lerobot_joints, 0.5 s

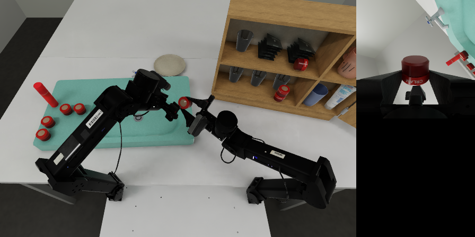R joints 48 69 44 28 2 -50, 269 7 230, 67 74 5, -45 46 -76, 46. L joints -41 77 97 -62 4 2, 241 56 272, 50 -56 -66, 73 68 -2, 67. Camera -193 29 837, 54 1 -84, 1 -100 0
{"right_j1.pos": 48.4, "right_j2.pos": 69.2, "right_j3.pos": 43.7, "right_j4.pos": 27.5, "right_j5.pos": 1.6, "right_j6.pos": -50.3, "right_grip.pos": 53, "left_j1.pos": -41.1, "left_j2.pos": 76.7, "left_j3.pos": 96.9, "left_j4.pos": -62.4, "left_j5.pos": 4.3, "left_j6.pos": 1.8, "left_grip.pos": 77}

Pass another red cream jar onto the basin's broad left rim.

{"right_j1.pos": 48.4, "right_j2.pos": 72.2, "right_j3.pos": 45.7, "right_j4.pos": 29.3, "right_j5.pos": 1.7, "right_j6.pos": -50.3, "right_grip.pos": 39, "left_j1.pos": -41.3, "left_j2.pos": 76.5, "left_j3.pos": 96.9, "left_j4.pos": -61.2, "left_j5.pos": 3.3, "left_j6.pos": 1.8, "left_grip.pos": 77}
